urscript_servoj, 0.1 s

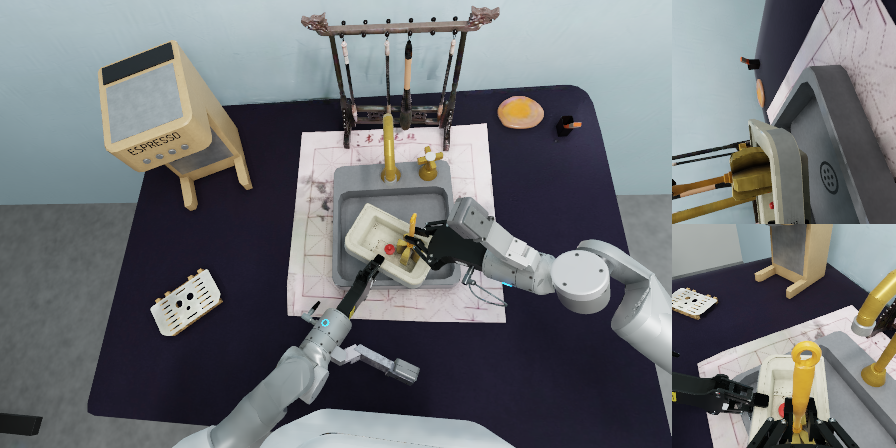R joints 29 66 -47 -129 58 27 10, 363 -29 224, 39 80 -46, 90 -44 0, 10. L joints 24 34 37 -129 81 19 -18, 333 40 114, 82 -45 -35, -31 17 -94, 23. Camera 156 -4 860, 33 17 -93, 7 -99 -16
servoj([0.5122, 1.1513, -0.8277, -2.2435, 1.0191, 0.4748, 0.1689]) # right
rq_move(218) # right
servoj([0.4113, 0.5917, 0.6487, -2.2438, 1.4109, 0.3279, -0.3215]) # left
rq_move(172) # left

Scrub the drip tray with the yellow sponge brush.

servoj([0.5391, 1.1550, -0.8029, -2.2446, 1.0518, 0.5056, 0.1768]) # right
rq_move(255) # right
servoj([0.4103, 0.5912, 0.6485, -2.2439, 1.4108, 0.3278, -0.3183]) # left
rq_move(255) # left
